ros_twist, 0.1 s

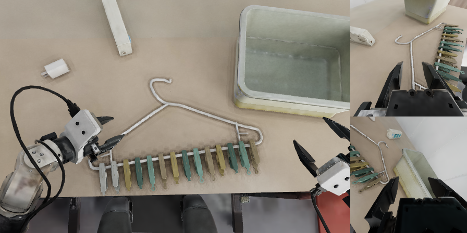R 273 -260 166, 79 48 -37, 59 -48 64, 65. L 272 124 77, 52 -64 -56, -77 -63 0, 40. Camera 151 12 701, 24 -2 -97, 7 -100 4

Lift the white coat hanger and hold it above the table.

right_twist: {linear: {x: 0.013, y: -0.075, z: 0.120}, angular: {x: -0.56, y: -0.68, z: 0.20}}
right_gripper: {position: 0.064}
left_twist: {linear: {x: 0.007, y: -0.013, z: -0.015}, angular: {x: 0.05, y: 0.04, z: 0.01}}
left_gripper: {position: 0.040}
